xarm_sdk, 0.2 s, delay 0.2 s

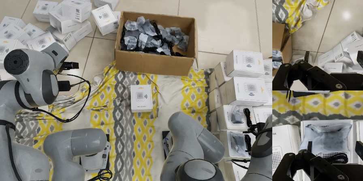R -31 -525 234, 1 29 -96, 99 -15 -3, 81. L 343 310 377, 43 2 -90, 0 100 2, 87. Camera -42 -7 1080, 33 -1 -94, -5 -100 -1
right.set_servo_cartesian([-30.6, -525.5, 233.9, -178.0, -16.5, 81.1])
right.set_gripper_position(785)
left.set_servo_cartesian([342.7, 310.2, 377.1, 178.7, 25.5, 179.2])
left.set_gripper_position(847)

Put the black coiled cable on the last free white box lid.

right.set_servo_cartesian([21.3, -523.8, 332.5, -178.0, -16.8, 80.1])
right.set_gripper_position(366)
left.set_gripper_position(848)
